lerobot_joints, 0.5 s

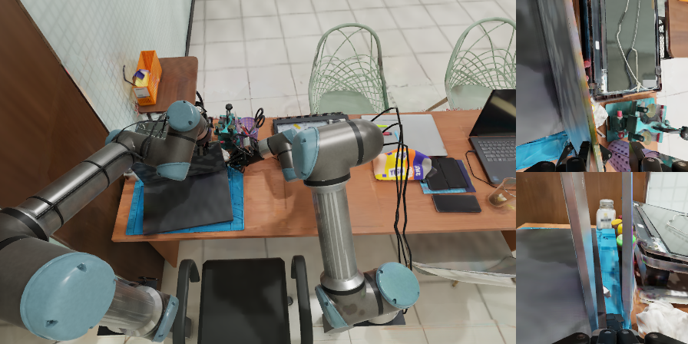R joints 103 -44 106 -169 -29 108, 528 96 35, -5 89 -46, 100 7 2, 0. L joints -108 -87 -116 -40 97 -284, 489 132 255, 46 -3 -89, 88 -4 46, 39. Camera -165 -41 1070, 53 0 -85, -3 -100 -2
{"right_j1.pos": 102.7, "right_j2.pos": -44.1, "right_j3.pos": 105.7, "right_j4.pos": -168.7, "right_j5.pos": -28.6, "right_j6.pos": 108.3, "right_grip.pos": 0, "left_j1.pos": -108.2, "left_j2.pos": -87.4, "left_j3.pos": -116.2, "left_j4.pos": -39.6, "left_j5.pos": 96.9, "left_j6.pos": -283.6, "left_grip.pos": 45}

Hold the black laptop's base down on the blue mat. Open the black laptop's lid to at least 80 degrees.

{"right_j1.pos": 102.7, "right_j2.pos": -44.1, "right_j3.pos": 105.7, "right_j4.pos": -168.7, "right_j5.pos": -28.6, "right_j6.pos": 108.3, "right_grip.pos": 0, "left_j1.pos": -107.9, "left_j2.pos": -87.8, "left_j3.pos": -115.1, "left_j4.pos": -40.6, "left_j5.pos": 96.7, "left_j6.pos": -283.3, "left_grip.pos": 45}
